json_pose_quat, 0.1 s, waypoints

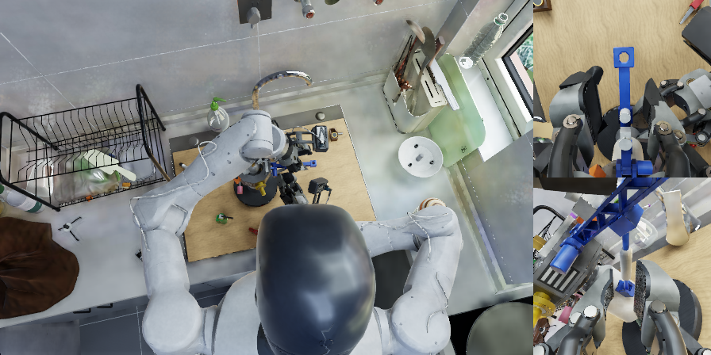R 425 20 154, 87 49 7, 38 -58 -72, 18. L 447 -42 221, 5 -53 -85, -100 -6 -2, 32. Camera 50 48 1243, 32 1 -95, 1 -100 -1
{"right": {"position": [0.425, 0.020, 0.154], "rotation": [0.448, -0.676, 0.100, -0.577], "gripper": 0.018}, "left": {"position": [0.447, -0.042, 0.221], "rotation": [0.181, 0.697, -0.662, 0.209], "gripper": 0.032}}

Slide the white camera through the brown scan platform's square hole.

{"right": {"position": [0.399, 0.006, 0.150], "rotation": [0.446, -0.677, 0.101, -0.576]}, "left": {"position": [0.445, -0.017, 0.264], "rotation": [0.182, 0.697, -0.661, 0.210], "gripper": 0.034}}
